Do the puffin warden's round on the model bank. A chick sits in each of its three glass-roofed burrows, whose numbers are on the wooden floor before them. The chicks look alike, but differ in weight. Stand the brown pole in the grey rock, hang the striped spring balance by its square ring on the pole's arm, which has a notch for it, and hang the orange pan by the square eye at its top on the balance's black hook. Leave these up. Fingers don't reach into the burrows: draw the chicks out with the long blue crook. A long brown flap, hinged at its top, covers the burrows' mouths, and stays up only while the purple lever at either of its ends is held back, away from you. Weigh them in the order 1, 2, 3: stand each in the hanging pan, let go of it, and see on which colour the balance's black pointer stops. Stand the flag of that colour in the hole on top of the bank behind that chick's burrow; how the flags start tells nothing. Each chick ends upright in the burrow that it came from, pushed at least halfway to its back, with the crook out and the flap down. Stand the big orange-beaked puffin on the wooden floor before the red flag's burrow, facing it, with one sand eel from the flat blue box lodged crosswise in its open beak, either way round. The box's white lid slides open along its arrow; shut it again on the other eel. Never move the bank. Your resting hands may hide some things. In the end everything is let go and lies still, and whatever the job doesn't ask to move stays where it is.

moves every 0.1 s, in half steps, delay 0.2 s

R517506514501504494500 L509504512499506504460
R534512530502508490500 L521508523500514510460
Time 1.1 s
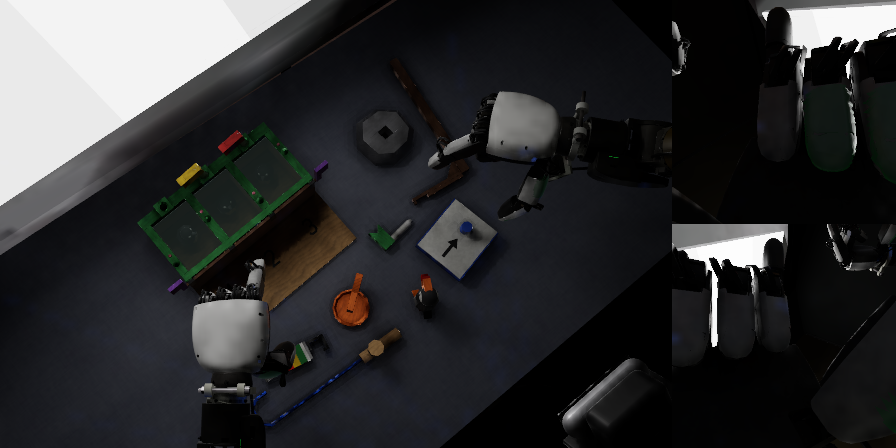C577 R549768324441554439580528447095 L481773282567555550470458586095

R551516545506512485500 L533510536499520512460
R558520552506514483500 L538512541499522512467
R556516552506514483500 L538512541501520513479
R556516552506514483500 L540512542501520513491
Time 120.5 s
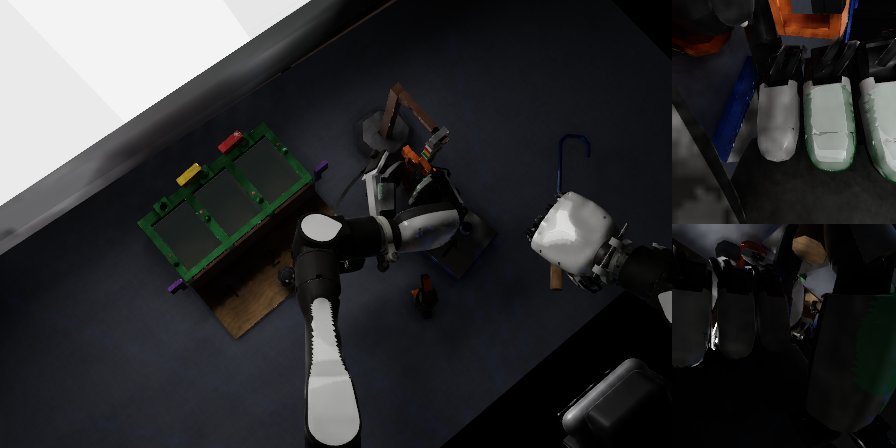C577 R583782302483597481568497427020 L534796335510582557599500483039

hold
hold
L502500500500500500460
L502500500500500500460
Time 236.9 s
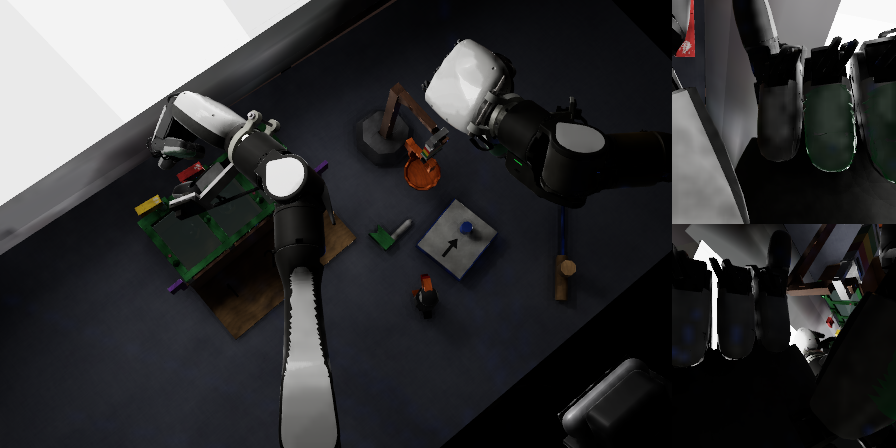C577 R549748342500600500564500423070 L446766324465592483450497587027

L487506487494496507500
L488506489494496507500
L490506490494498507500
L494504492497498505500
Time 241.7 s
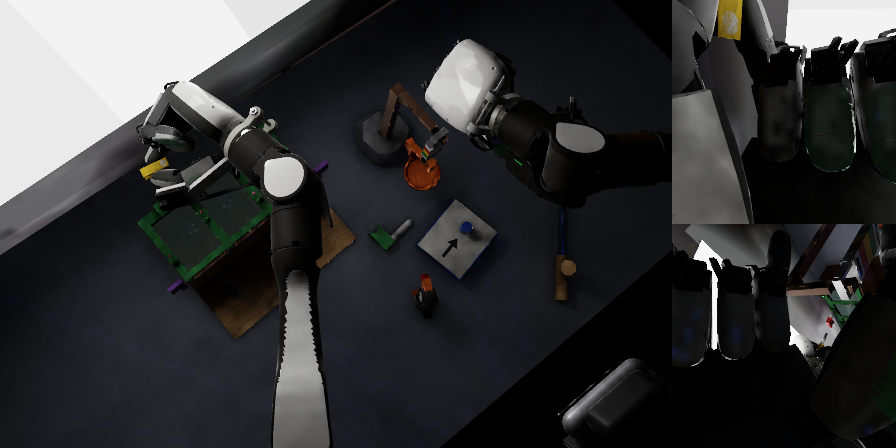C577 R549748342500600500564500423070 L445756327453586482460497592010

L553508545498516500493
L564514552496520499493
L568524552496520499493
L561530547496518499493
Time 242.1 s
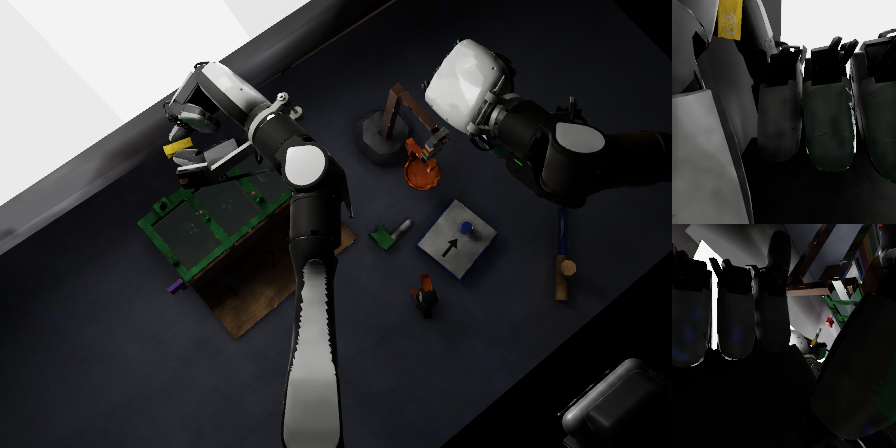C577 R549748342500600500564500423070 L454756334452587486469498595010

L553530539496514501493
L533522524498508500493
L525522516498506500493
L518524512500506502493
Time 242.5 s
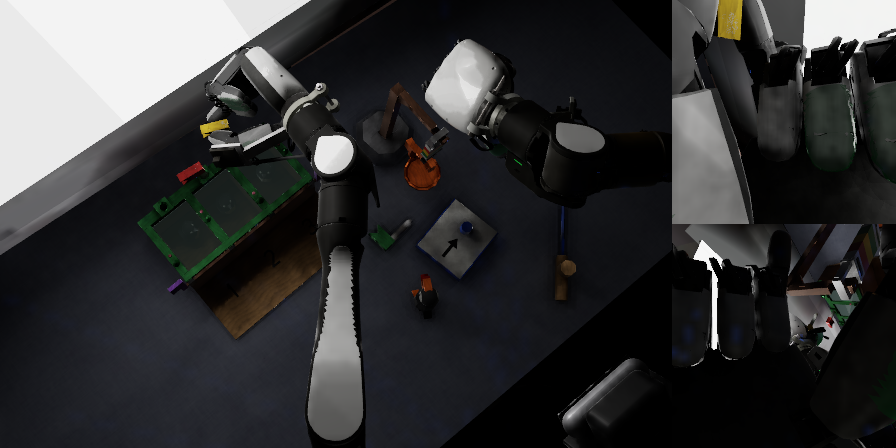C577 R549748342500600500564500423070 L464762342452587489478500598010

L512524509
L507518504
L505516503
L502516502
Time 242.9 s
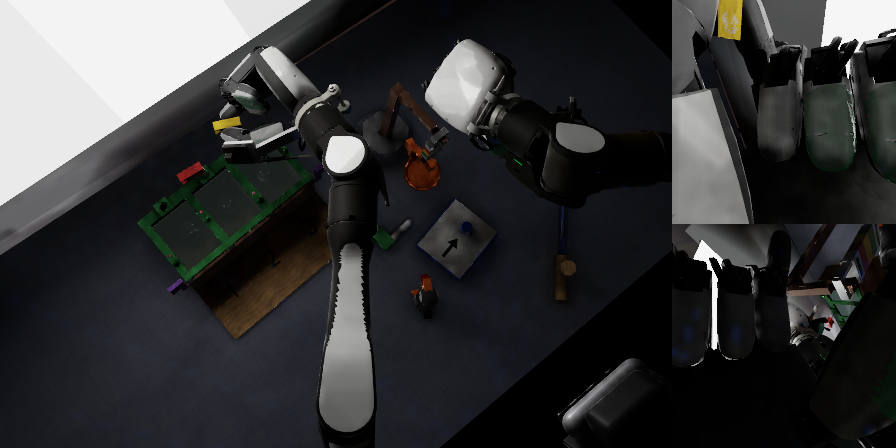C577 R549748342500600500564500423070 L466766343451586490480500598010

L500516500
L500516500
L500516500
L500514500
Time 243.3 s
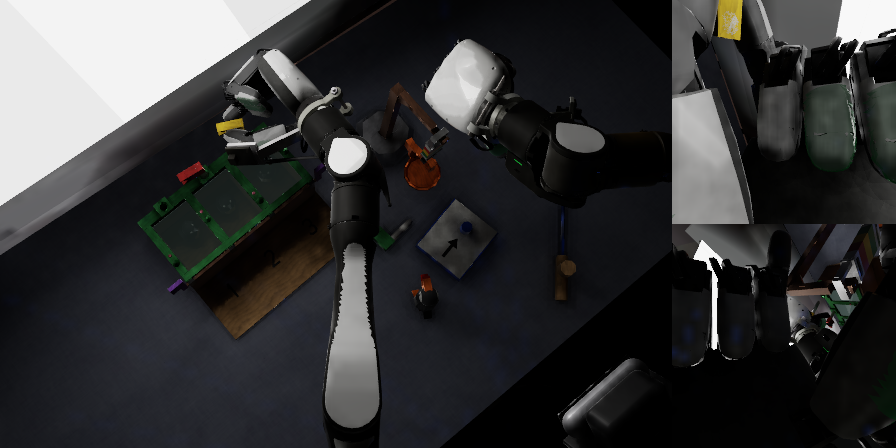C577 R549748342500600500564500423070 L466768343451586490480500598010

L500510500
L500506500
hold
hold
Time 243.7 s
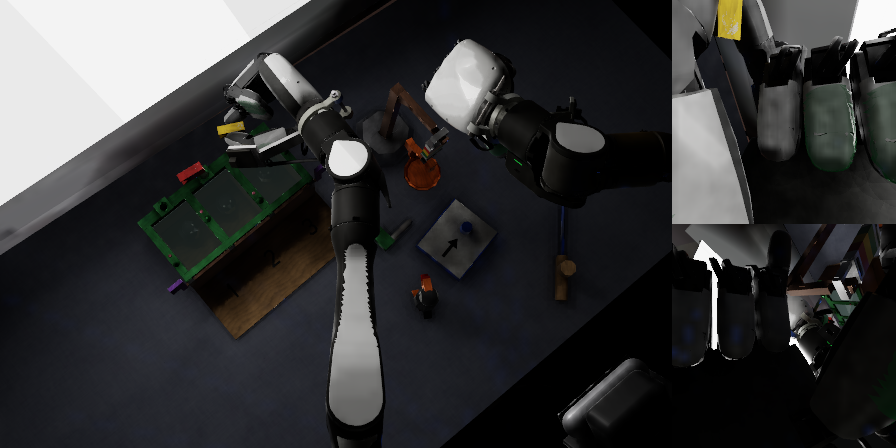C577 R549748342500600500564500423070 L466770343450586490481500598010

hold
L498500500497504497493
L498502498491508496493
L497506497493504496493
L492506498
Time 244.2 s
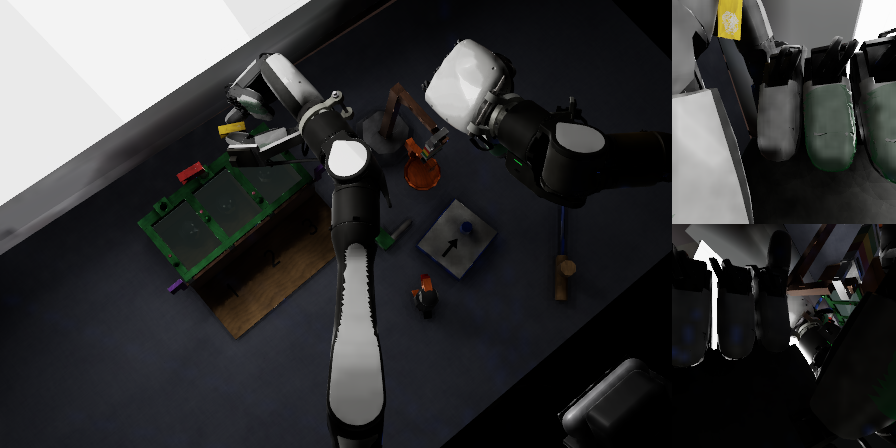C577 R549748342500600500564500423070 L467771343451586489484504599010

L494508499
L494508499
L502512500
L504510501
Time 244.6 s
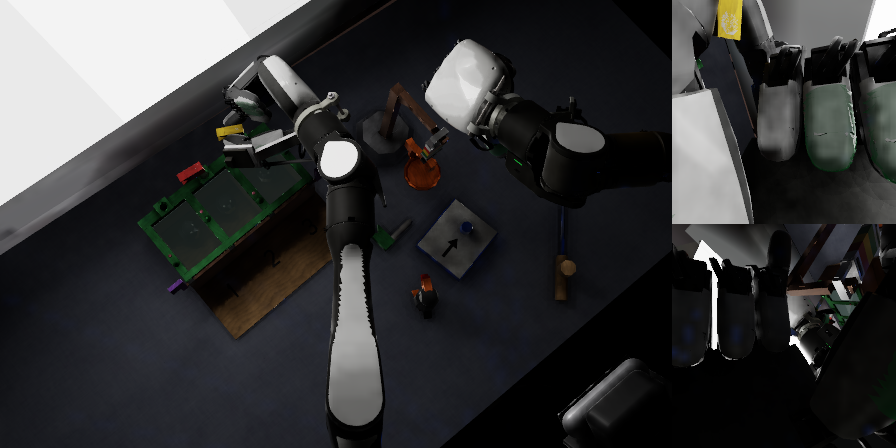C577 R549748342500600500564500423070 L466772343452587488483505598010

L502512500
L500514502
L500516502
L500518500
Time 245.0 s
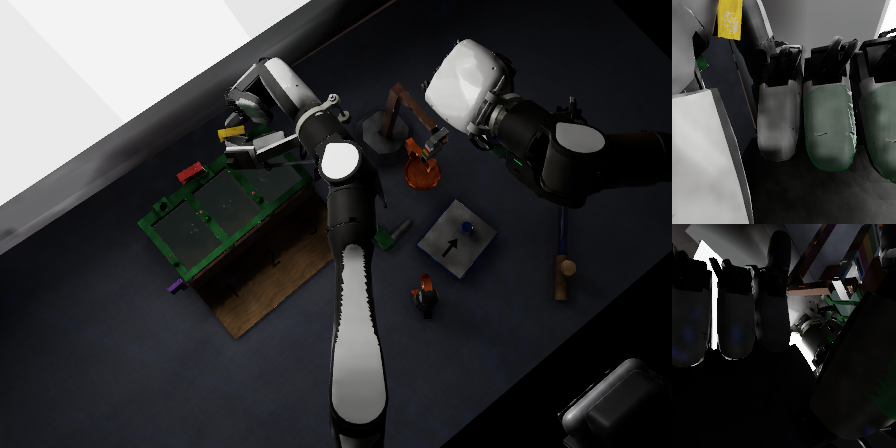C577 R549748342500600500564500423070 L466774343452587488484505599010

L498516500
L500508500
hold
hold
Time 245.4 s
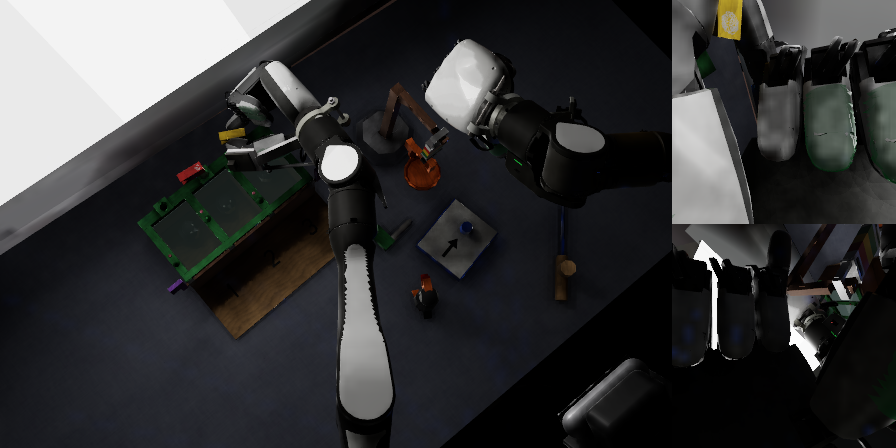C577 R549748342500600500564500423070 L466777343452587488484505599010

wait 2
L498500500500502500525
L498500500500502500525
L498500500500500500519
L498500500500500500512
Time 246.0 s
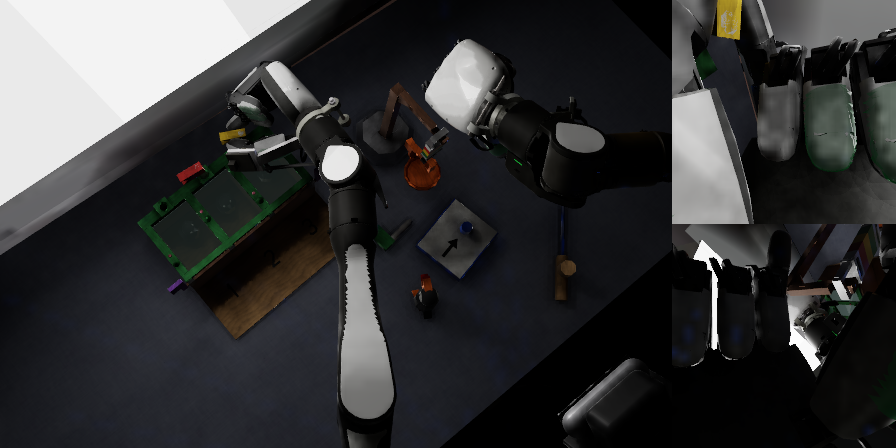C577 R549748342500600500564500423070 L466777344452587488484505599018

L498500500500500498508
L500500500500500498506
L498500500500500500505
L498500500500500500505
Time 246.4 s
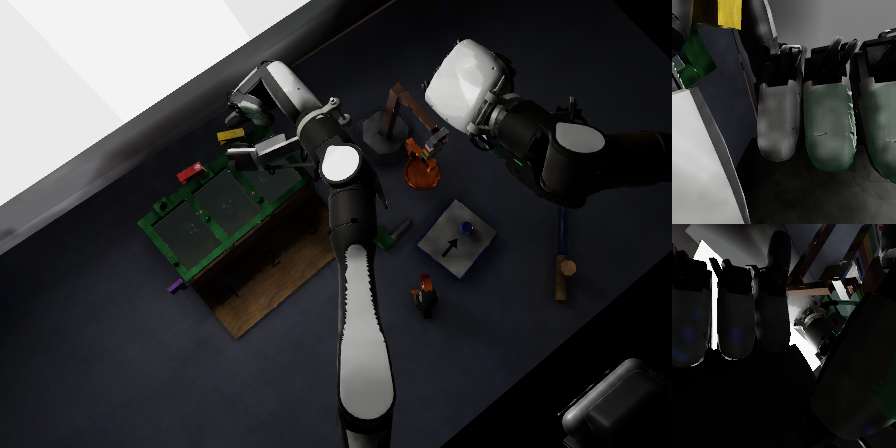C577 R549748342500600500564500423070 L466777344452587488484505599026

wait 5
L500480498
L502458498
L504442499502498498528
L506436499505498497528
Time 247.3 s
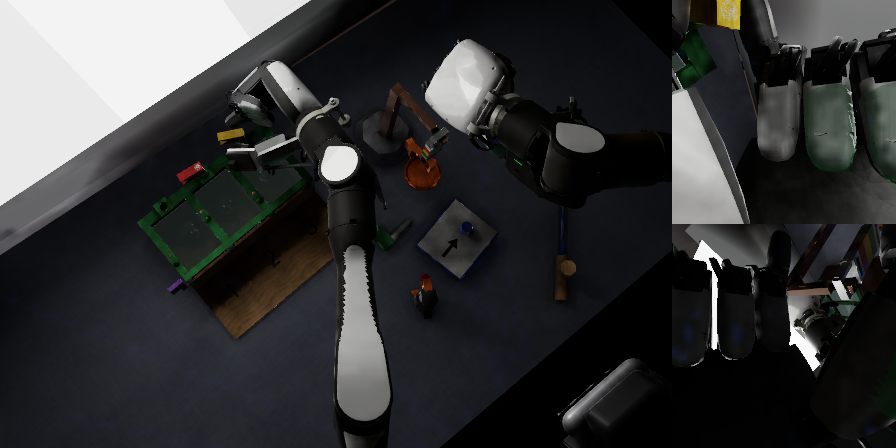C577 R549748342500600500564500423070 L467775343452587488485505599027

L522456486509492488521
L534478475516488477513
L541492462516488473509
L541500454516486473507
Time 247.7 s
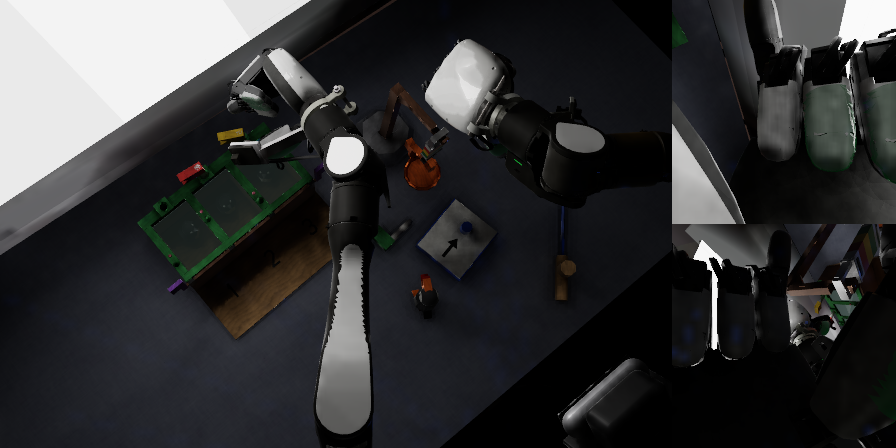C577 R549748342500600500564500423070 L472766342461592492480500598047

L539504447516484473505
L537506445518484473505
L538508443519486471500
L538512441517486471500
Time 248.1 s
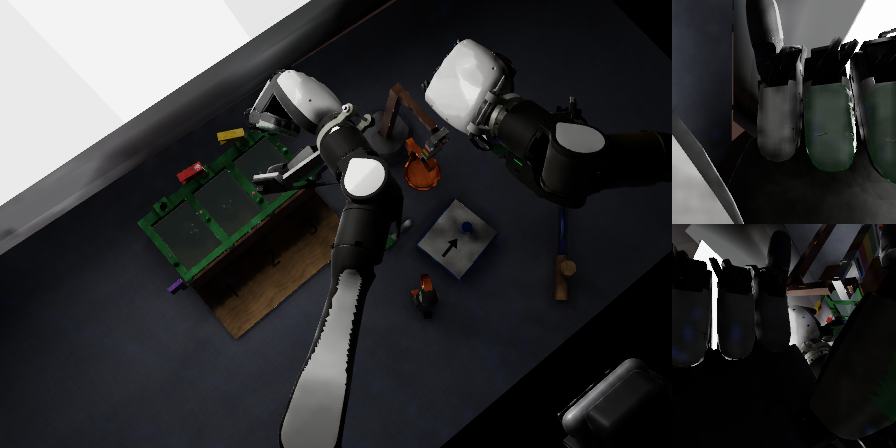C577 R549748342500600500564500423070 L482768334482598502469493595050

L539514439516486473500
L539516439516486473500
L542516440516486473500
L542518440516484473500
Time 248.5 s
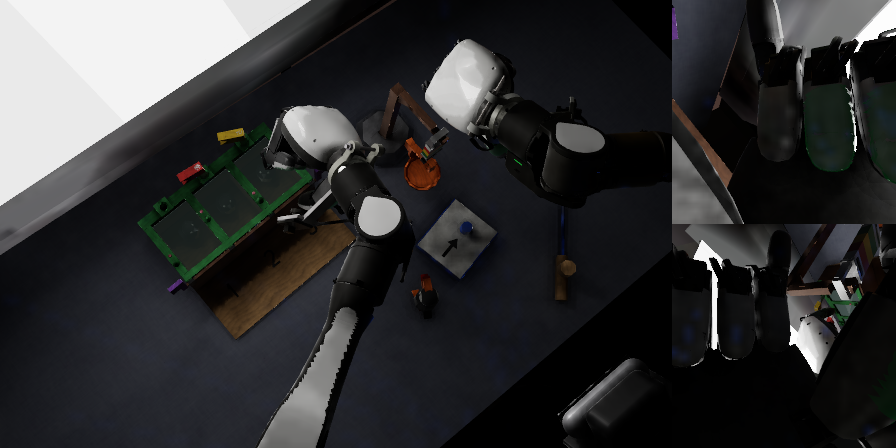C577 R549748342500600500564500423070 L491770324503599515458488590050

L540524452516486473500
L538530461516486473500
L538540478517488471500
L539548490517488471500
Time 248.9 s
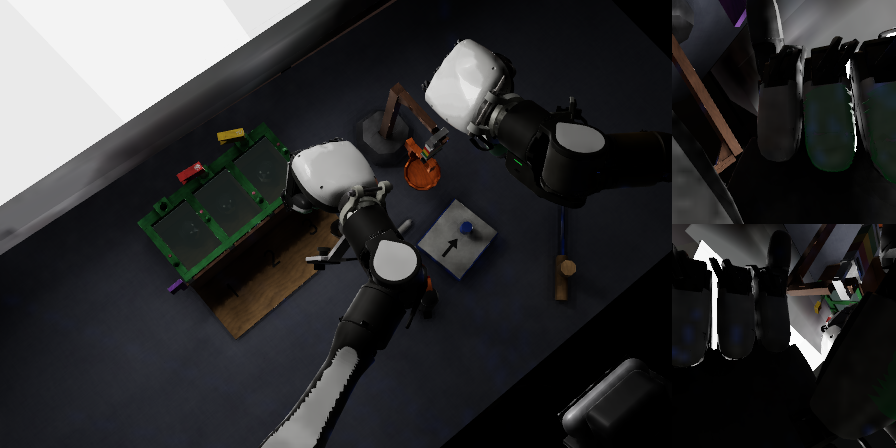C577 R549748342500600500564500423070 L501774316522593529446487583050

L538554496514488473500
L535554498514488474500
L523538499507494485500
L526530496505496487500
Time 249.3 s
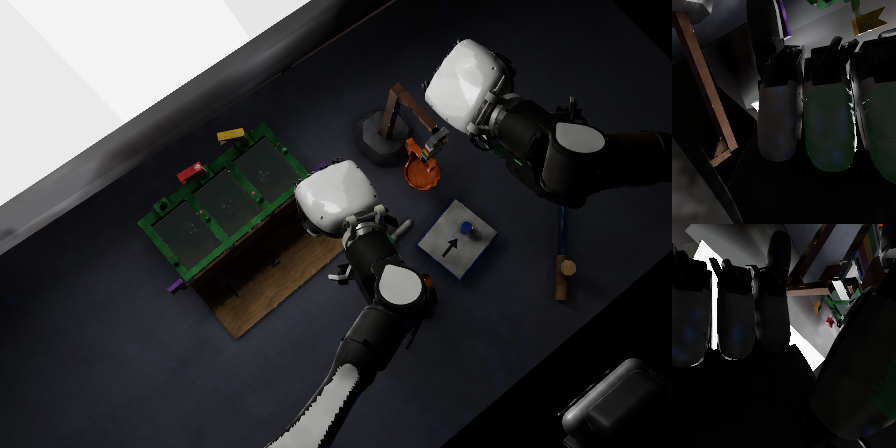C577 R549748342500600500564500423070 L507783316537582544435489575050

L529522498510494484500
L530520496509496486500
L522518493504498493500
L522514495504498493500
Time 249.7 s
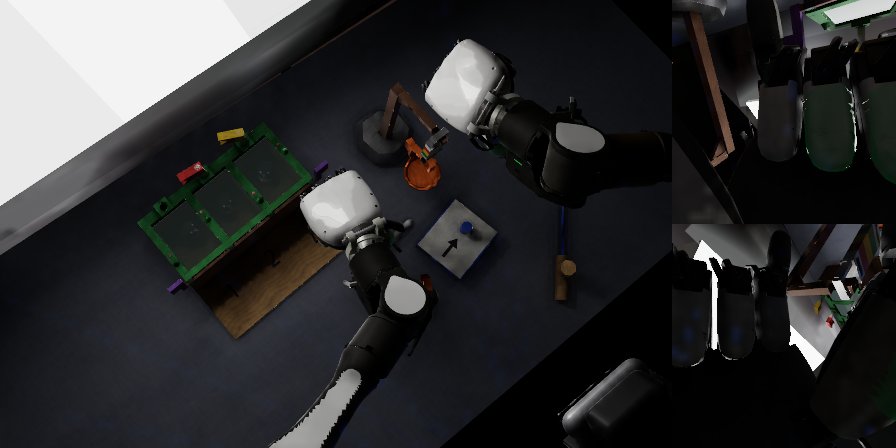C577 R549748342500600500564500423070 L511787316543575550431491572050

L521512499506498491500
L519512496504498493500
L513510495
L515508497503498495500
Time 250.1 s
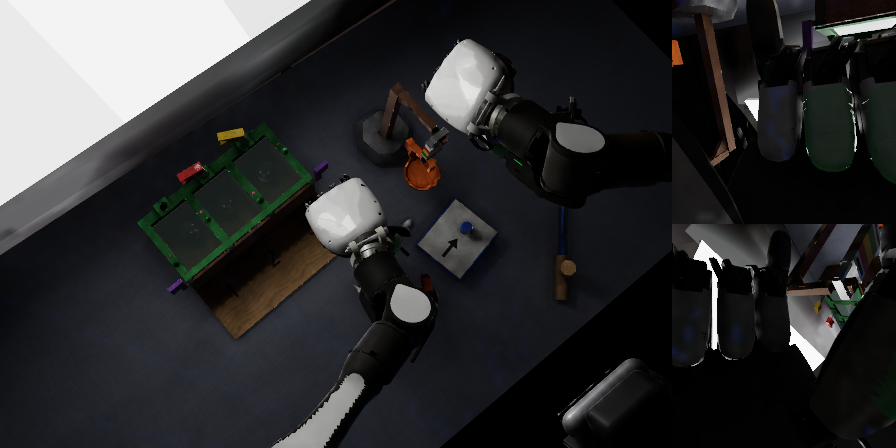C577 R549748342500600500564500423070 L514789315546571553429493570050

L516508500506498493500
L515508497
L513508497501500496500
L513506499503500495500
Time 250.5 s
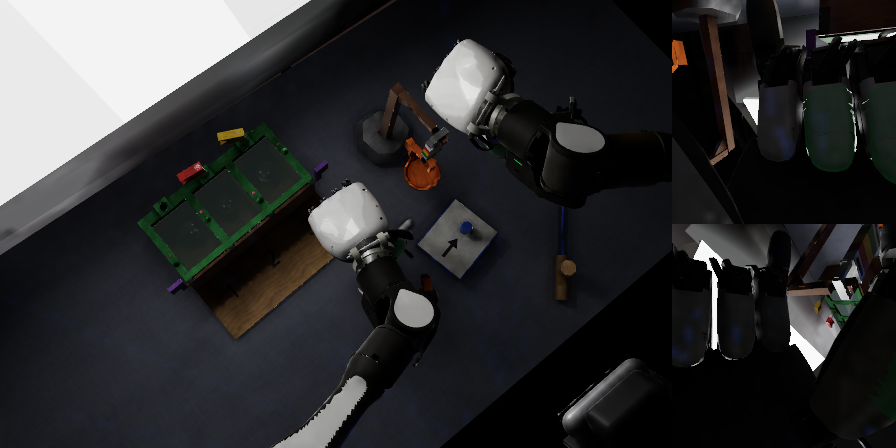C577 R549748342500600500564500423070 L516790315547569555428493569050

L511504498
L507504497
L506502499
L504502501
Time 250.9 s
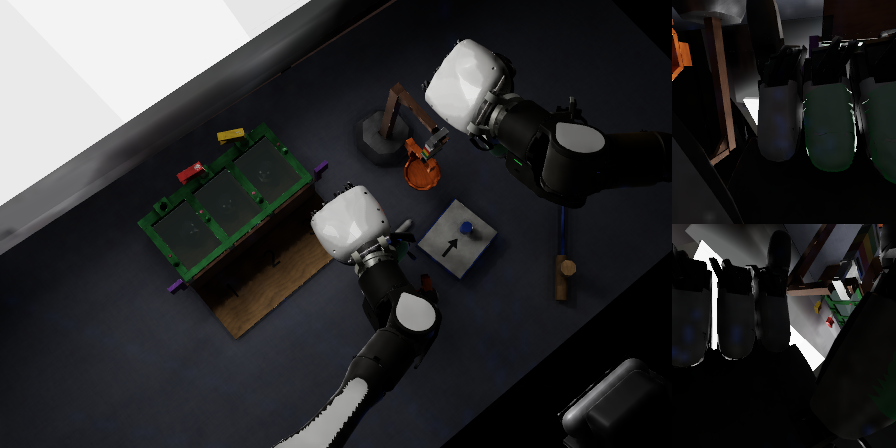C577 R549748342500600500564500423070 L517791314548567556428494569050

L504500501
L504500501
hold
hold
hold
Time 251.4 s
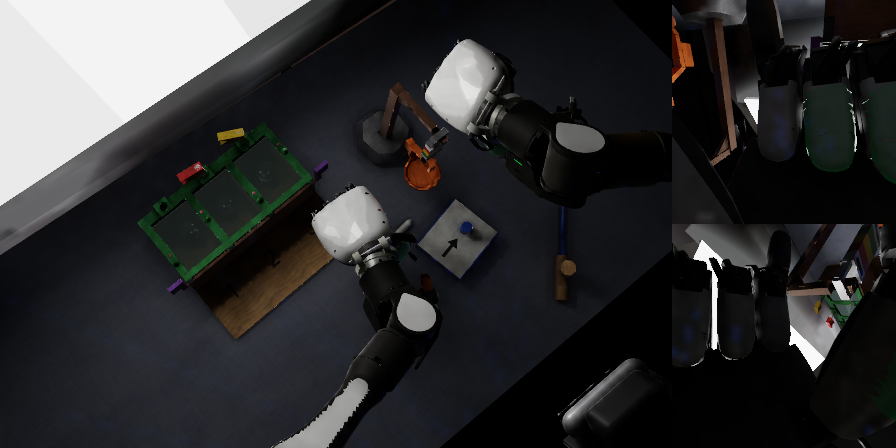C577 R549748342500600500564500423070 L517791314549567556428494569050

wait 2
L503512497
L506522493
L509528490
L506520491
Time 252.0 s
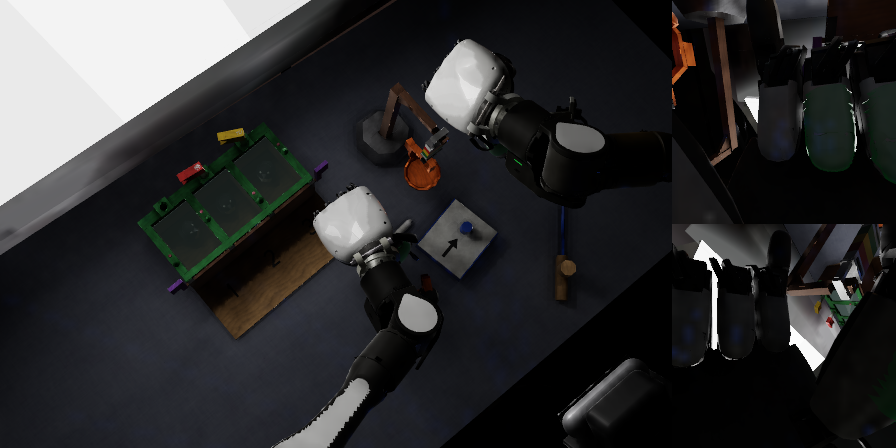C577 R549748342500600500564500423070 L518792314549566557428493569050

L504514493
L503514495
L503516495
L504518493
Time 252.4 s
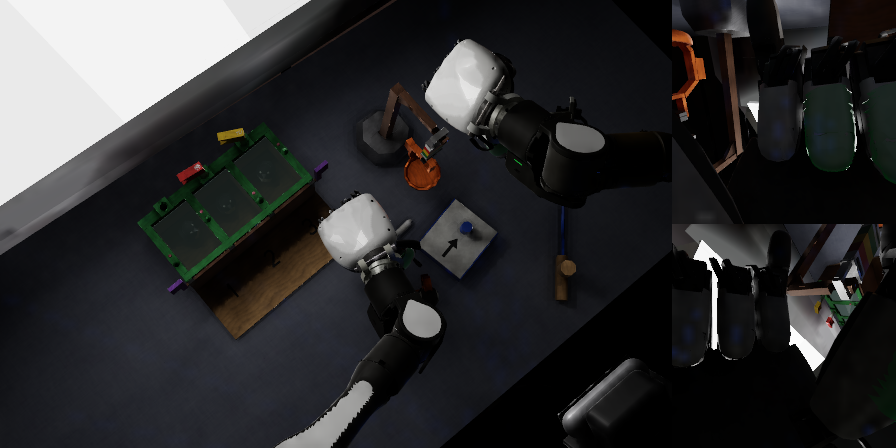C577 R549748342500600500564500423070 L519796313549566556428494569050

L504516493
L503510497
L500506498
hold
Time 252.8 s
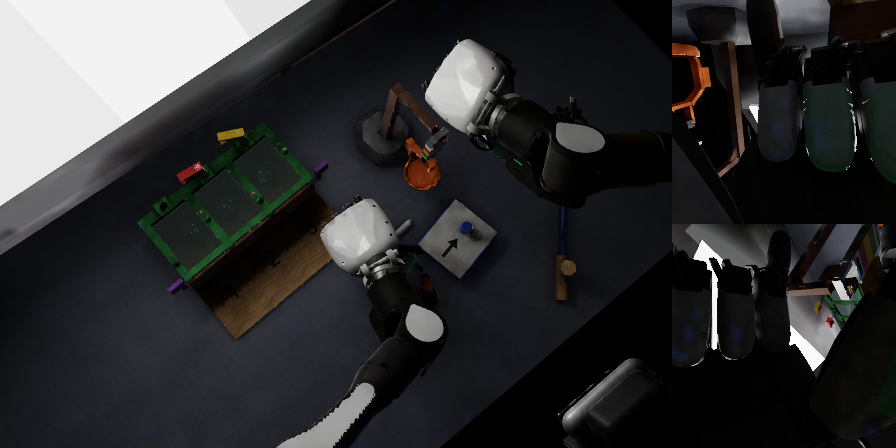C577 R549748342500600500564500423070 L520798312549567556428494569050

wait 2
L498506500
L500510500
L500512500
L502512500
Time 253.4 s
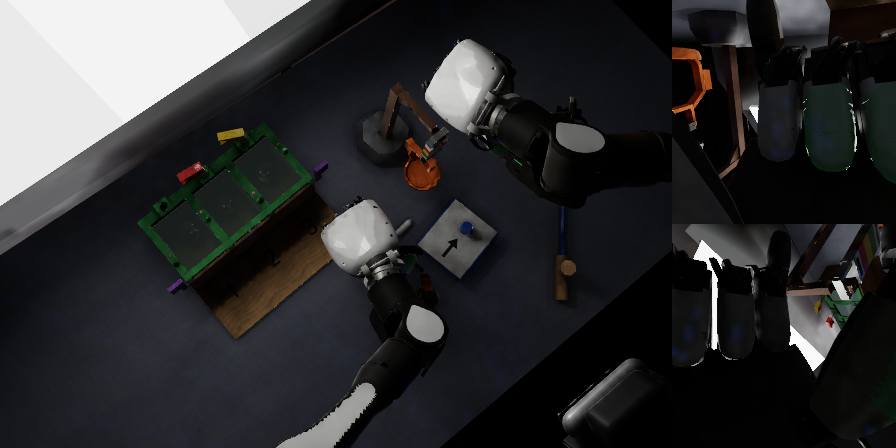C577 R549748342500600500564500423070 L520799312549567556428494569050

L502512498
L500514498
L500510498
L500500500
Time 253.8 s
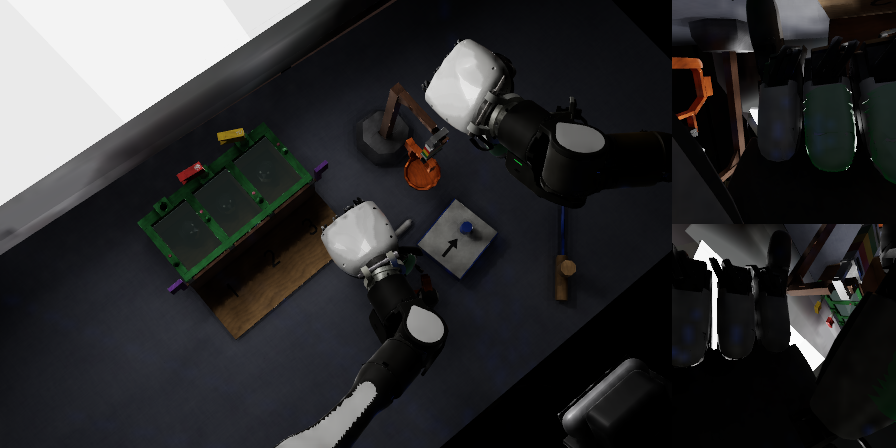C577 R549748342500600500564500423070 L520801312549566557428494569051

hold
hold
hold
L500506500500500500485
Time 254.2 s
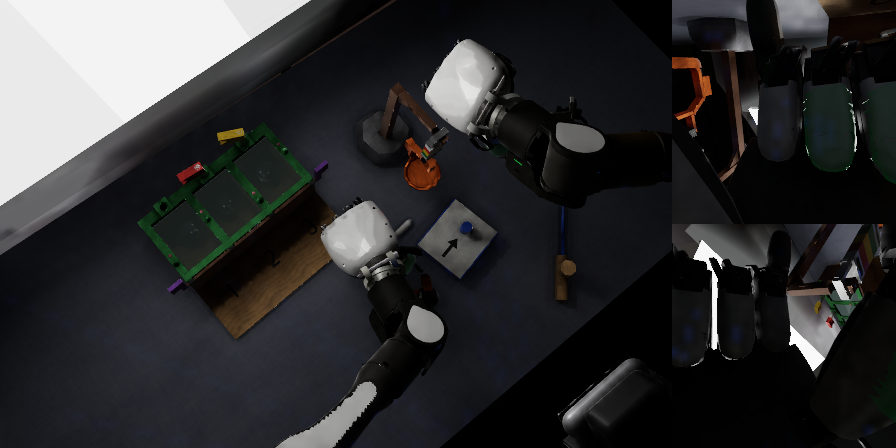C577 R549748342500600500564500423070 L520801312548567557428493569051

L500510500500500500485
L500512498500500500486
L498512498500500500491
L499512496500500500462
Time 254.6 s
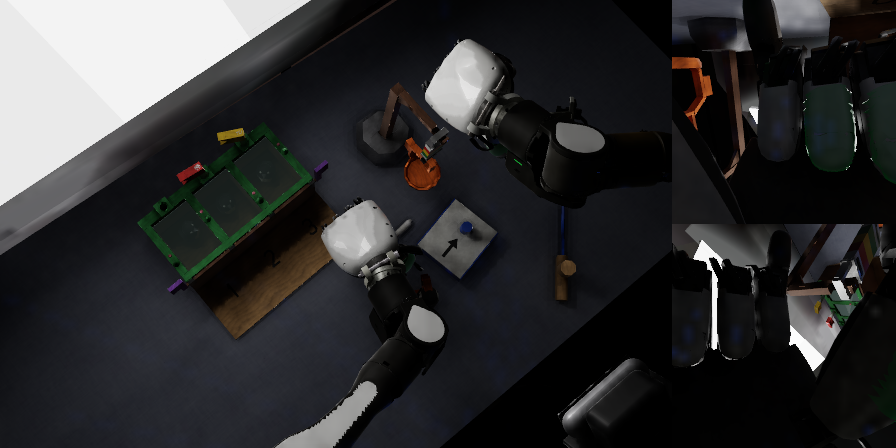C577 R549748342500600500564500423070 L520801312548566557428493569040

L497510495498500500465
L497510495496500501475
L497510493496500501476
L497510493498500500476
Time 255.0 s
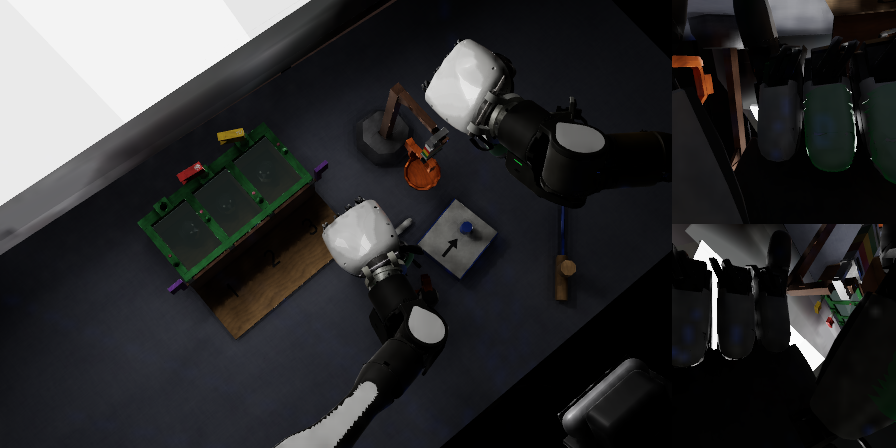C577 R549748342500600500564500423070 L520801313549565558428492569028

L497510493
L497510493
L497510493
L497510493
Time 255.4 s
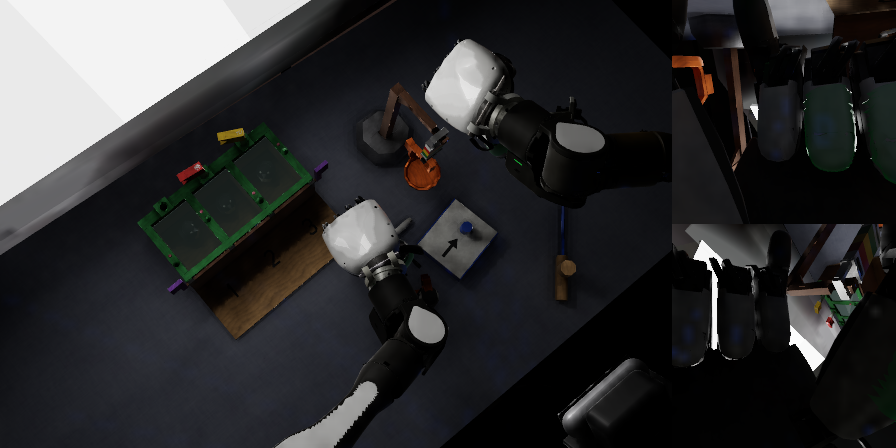C577 R549748342500600500564500423070 L520801313549565558428492569028

L497510493
L497510493
L497510493
L497510493
L497510493
L497510493
L496490491
L496472491
L493456494496498501490
L491442504499500504490
L472438516499504512490
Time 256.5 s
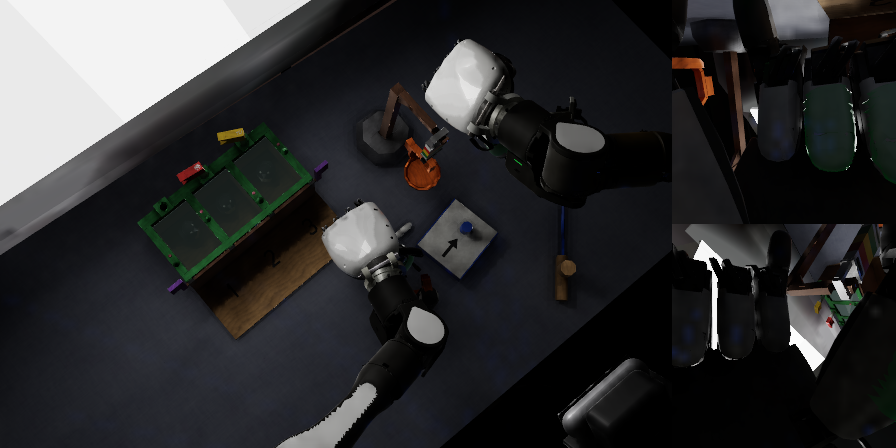C577 R549748342500600500564500423071 L520800310549568555428496569028

L450444519493504521490
L434446520490506526490
L430444521489506528490
L453458518496502518490
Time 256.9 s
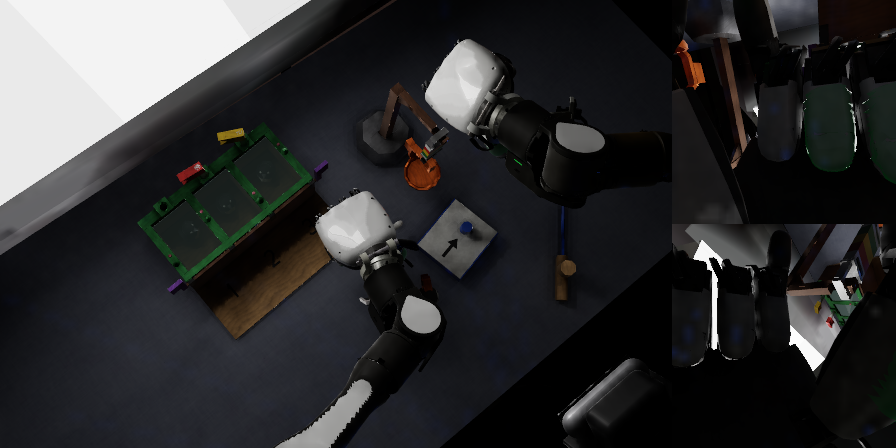C577 R549748342500600500564500423071 L513791311541578547432492573028

L453458518496504518490
L445458514488508526490
L434448518487508530490
L430442521489508530490
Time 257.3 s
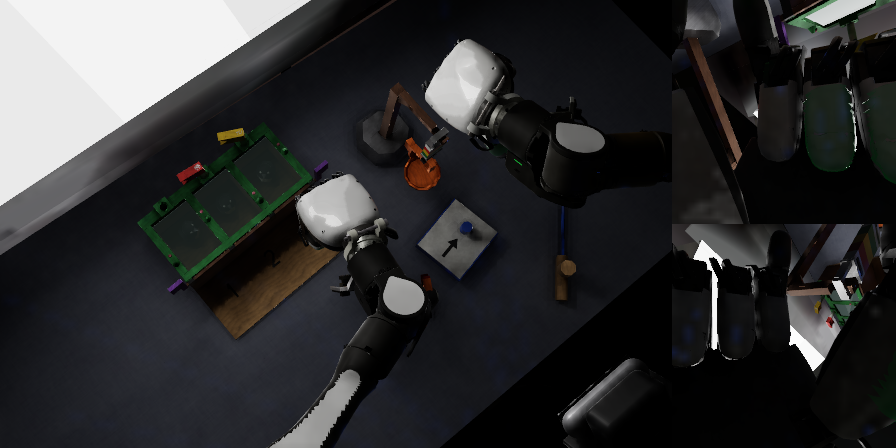C577 R549748342500600500564500423071 L504786313530588536439489578028

L430444519487508530490
L432446517487508530490
L432448517487508530490
L434450518487510528490
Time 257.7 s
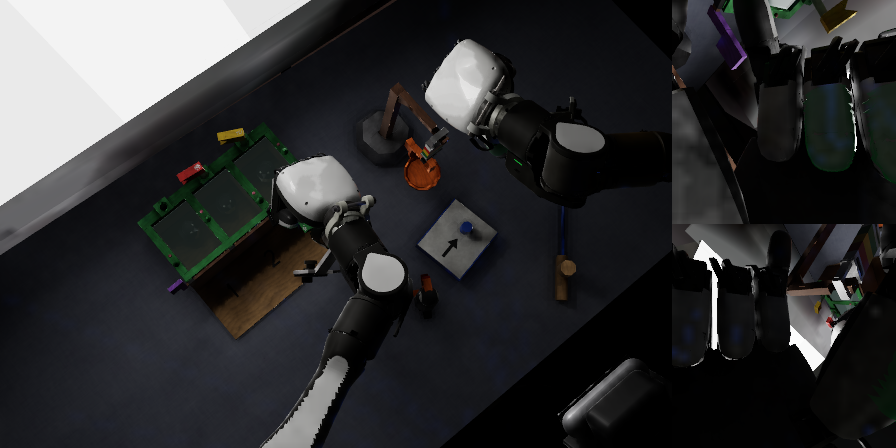C577 R549748342500600500564500423071 L490777315510597523448485584028

L460466513494504515490
L458472513494504517490
L446472512488508526490
L435474514485510529490
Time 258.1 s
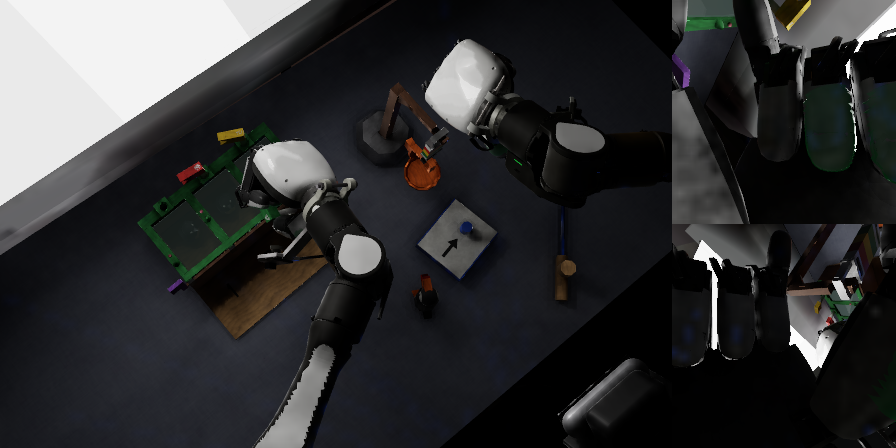C577 R549748342500600500564500423071 L479771316496599514455485588028

L433476514485510529490
L433480514485510529490
L434484512485508531490
L434484512485508531490
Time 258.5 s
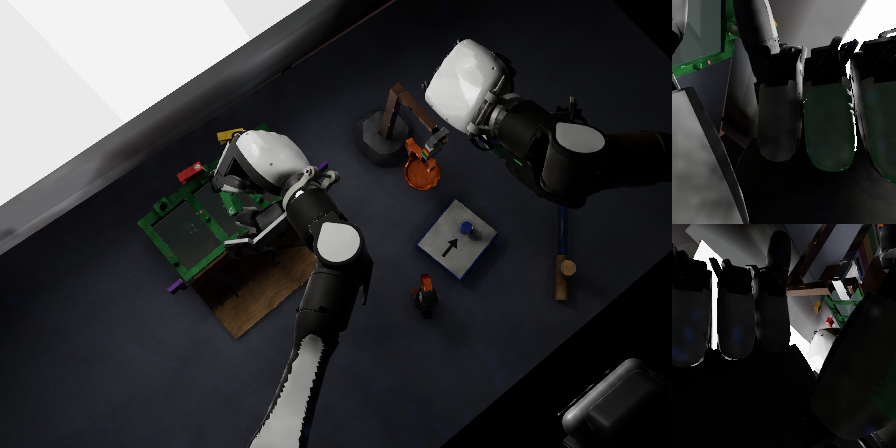C577 R549748342500600500564500423071 L466768318475597503465488593028

L436486512483510531490
L435484516483510531490
L436482518485510529490
L462488514492506517490
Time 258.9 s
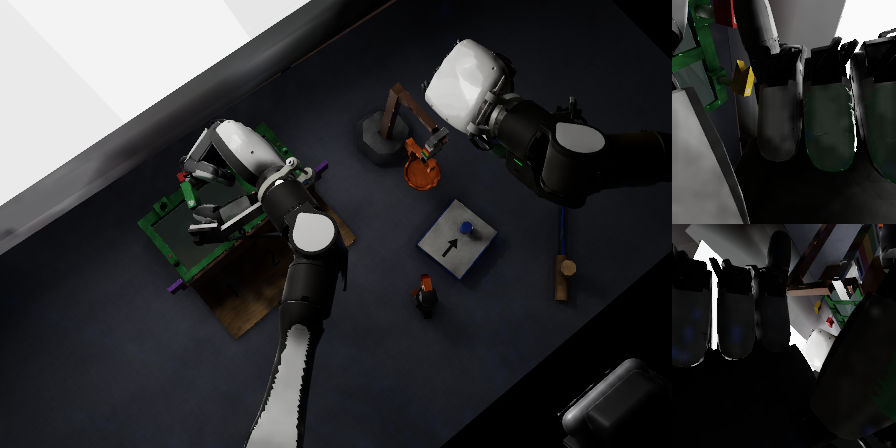C577 R549748342500600500564500423071 L453766319454589492473494596028

L468490513494506515490
L466488515492508519490
L474488515492508517490
L481500510495504511490
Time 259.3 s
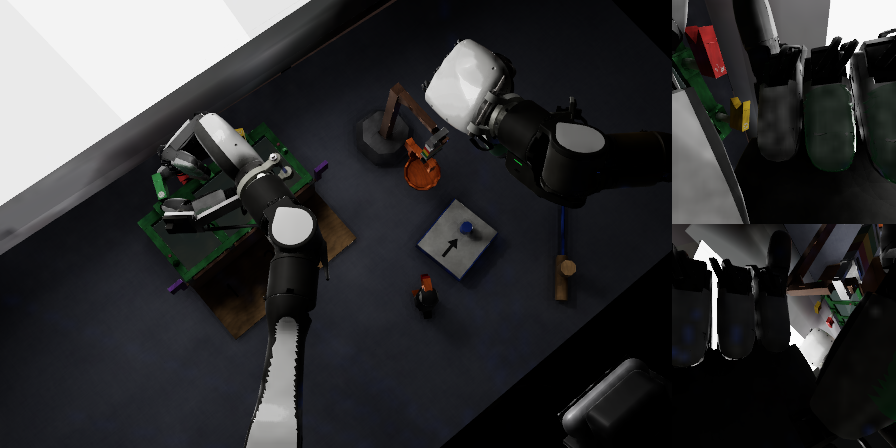C577 R549748342500600500564500423071 L445764321443581489479498598028

L486508509498504510490
L494508509499504506490
L499510506
L501508506
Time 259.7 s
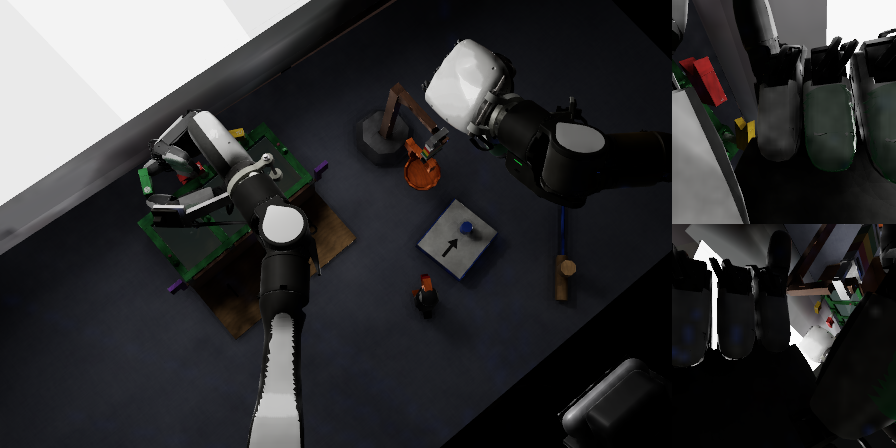C577 R549748342500600500564500423071 L441766322437577487481500598027

L503508505
L503508505
L503508505
L503508505
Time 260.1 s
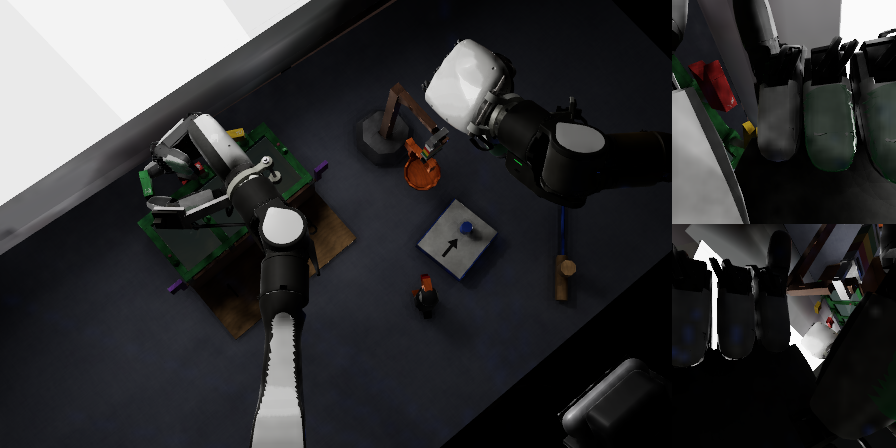C577 R549748342500600500564500423071 L441769322437577488481500598027

L503502505
L503498505
L501494504
L501492504
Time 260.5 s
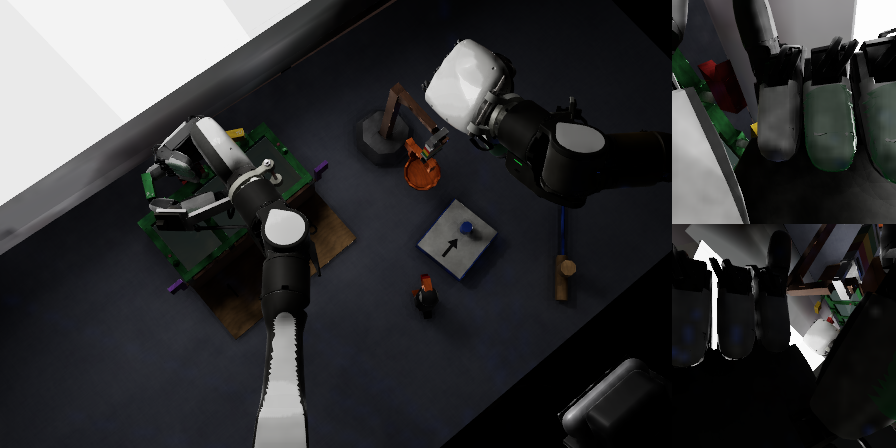C577 R549748342500600500564500423071 L441771322437577488481500598027

L501492504
L501492504
L501494504
L502496502
L502496502
hold
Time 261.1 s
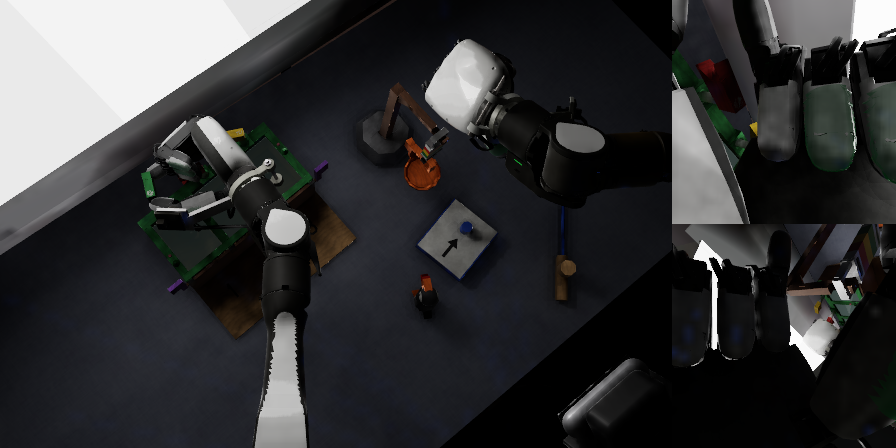C577 R549748342500600500564500423071 L441770322437577488481500598027

hold
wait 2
L503504497503502503490
L505506495505502503490
L506514493
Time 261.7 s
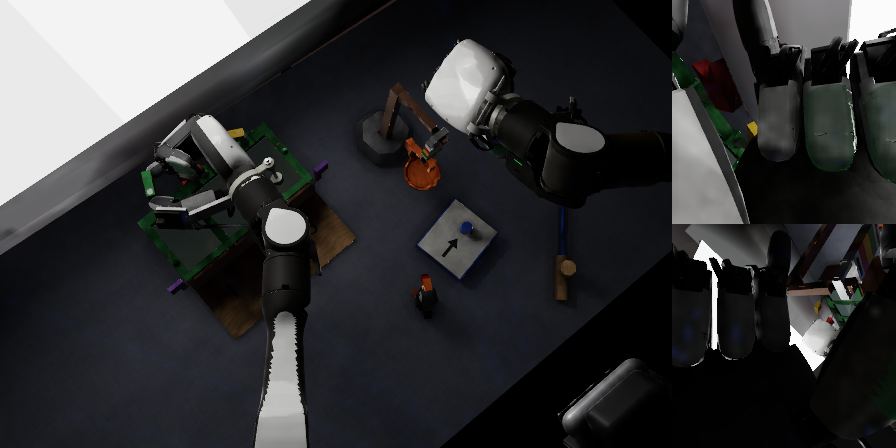C577 R549748342500600500564500423071 L441770323437577490482498598027

L501518494502502502490
L497514495
L499512496
L498512498
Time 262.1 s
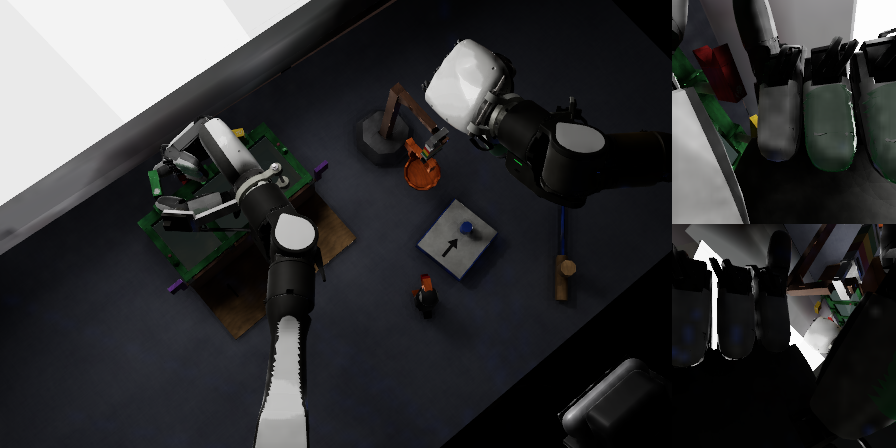C577 R549748342500600500564500423071 L443772323436576493484496599027

L498512498
L498514498
L498516500
L498518500
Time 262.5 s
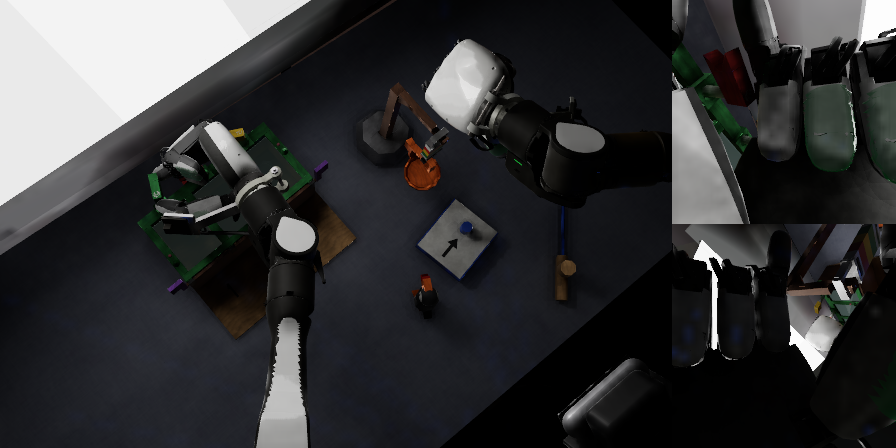C577 R549748342500600500564500423071 L443774323435576493484495599027

L500520500
L502522498
L503522497497502497478
L505520497
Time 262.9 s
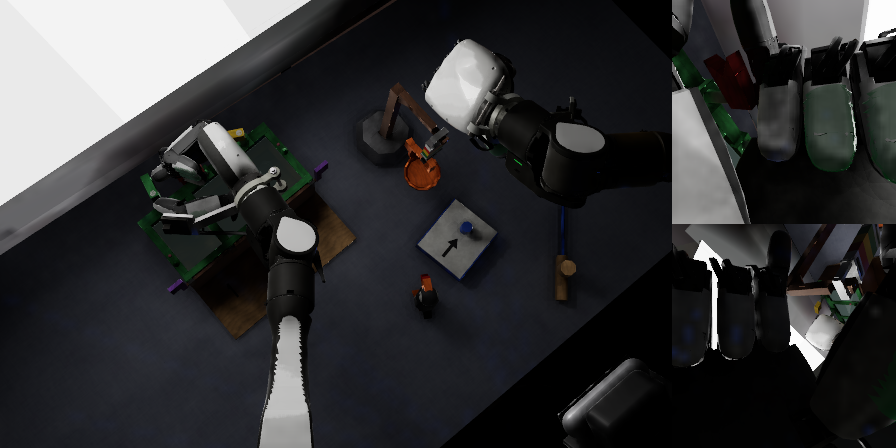C577 R549748342500600500564500423071 L441774323434575493483494598005

L506520499497504497500
L505520497
L500500500500500500500
hold
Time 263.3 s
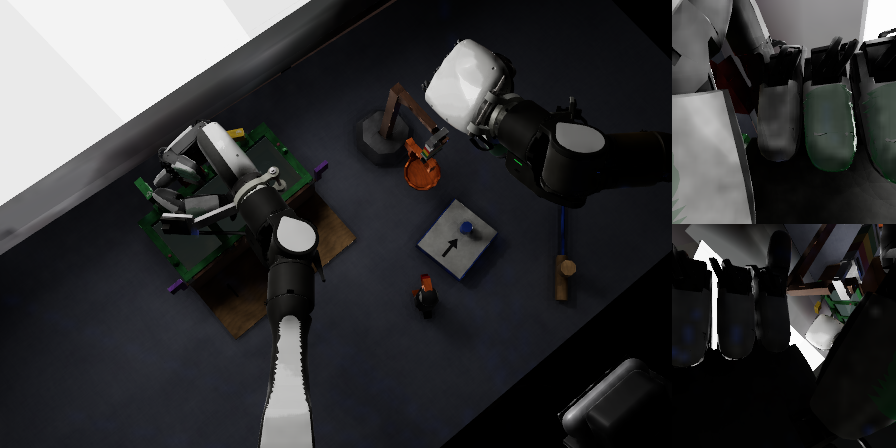C577 R549748342500600500564500423071 L441774323434574493483494598000

hold
hold
R498500500503494503460 L500484500
R496502499507486506460 L500464498
R496502499512478509467 L498452500
